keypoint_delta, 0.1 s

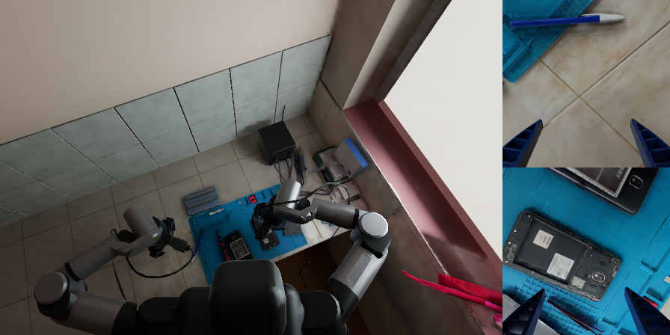R 49 1180 262, -22 97 -5, -81 -16 56, 78. L -340 1153 181, 0 100 0, -33 0 -94, 87. Camera 1254, -1 92 39, 100 1 0

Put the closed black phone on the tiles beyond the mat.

R553512516500501512503500500 L500500500502500504499500496
